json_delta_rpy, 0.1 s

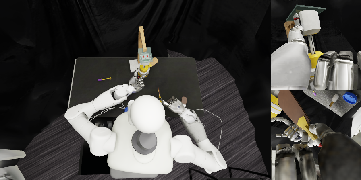R 320 -129 232, 53 75 -40, -25 -31 -91, 12, tips -37 -91 196, -36 -109 197, -17 -80 100, 3 -81 93, 21 -87 83. L 475 18 359, 60 -51 61, 16 -67 -72, 92, tips -49 53 200, -50 162 198, -13 80 100, 8 81 93, 26 87 83. Camera 1 43 1275, 35 2 -94, 9 -100 1

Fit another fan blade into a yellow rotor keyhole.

{"right": {"grip": 0.00}, "left": {"position": {"x": -0.3, "y": -7.5, "z": 4.1}, "rotation": {"roll": 3.0, "pitch": -3.8, "yaw": -0.2}, "grip": 0.99}}
